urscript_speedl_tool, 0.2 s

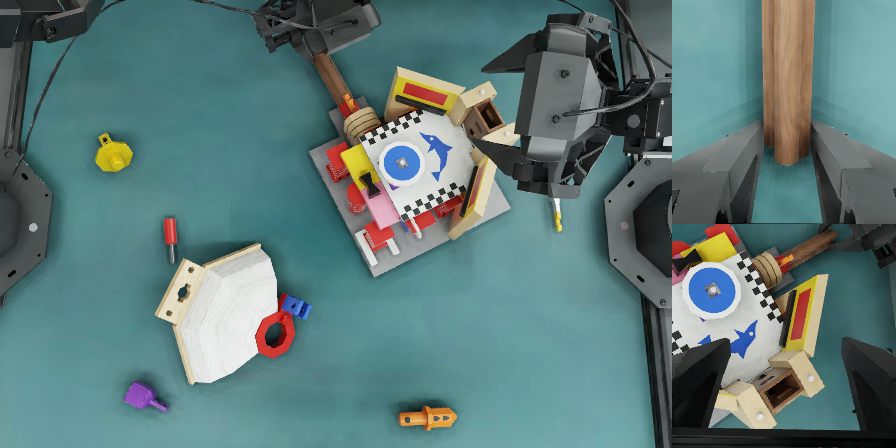R 162 530 232, -59 73 35, 10 -36 93, 63. L -3 763 414, 12 97 -22, -88 0 -47, 23. Camera 784, 3 98 21, 100 -3 0

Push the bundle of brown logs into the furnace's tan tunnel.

speedl(in_tool([0.000, 0.000, 0.000, 0.00, 0.00, 0.00]), a=5) # right
rq_move(30) # right
speedl(in_tool([0.015, -0.002, 0.003, -0.03, 0.00, -0.02]), a=5) # left
rq_move(255) # left
